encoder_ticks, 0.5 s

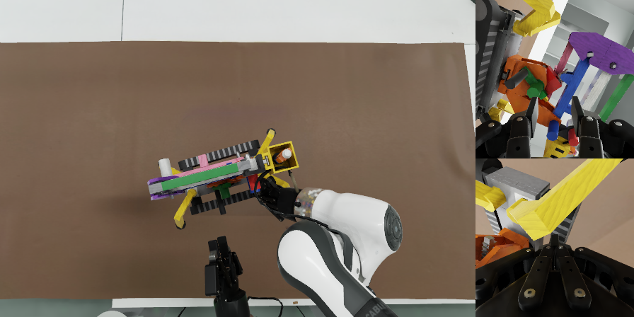R joints 23 2 11 -139 66 156 36, 441 -58 72, 15 56 -82, -83 -38 -41, 0. L joints 13 -47 -94 -145 58 130 108, 332 44 165, 97 23 -8, -2 41 91, 39. Camera 462 0 748, 11 0 -99, 0 -100 0
2315,2071,2175,463,2804,3825,2459,0,2191,1516,983,394,2708,3524,3281,39

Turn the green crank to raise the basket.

2315,2071,2175,463,2804,3825,2459,0,2350,1490,814,485,2704,3458,3459,39
